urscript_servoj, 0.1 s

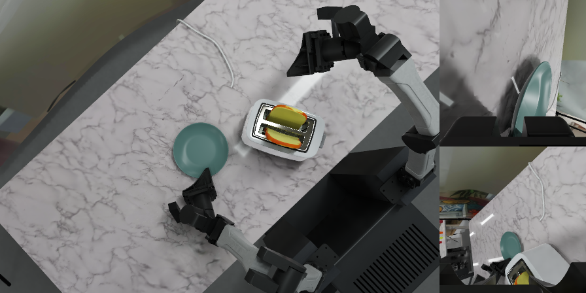R joints -1 121 138 -65 -32 40, 483 -116 292, 57 53 -63, -22 -64 -74, 47. L joints 18 119 59 17 36 -62, 465 236 14, 75 -37 -55, 50 -24 84, 4. Camera 433 193 1320, 5 -3 -100, -70 -72 -1
servoj([-0.0114, 2.1061, 2.4040, -1.1384, -0.5639, 0.7057]) # right
rq_move(92) # right
servoj([0.3111, 2.0731, 1.0230, 0.3053, 0.6244, -1.0852]) # left
rq_move(241) # left

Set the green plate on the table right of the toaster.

rq_move(93) # right
servoj([0.3028, 1.9793, 1.0871, 0.1283, 0.6195, -1.0931]) # left
rq_move(255) # left
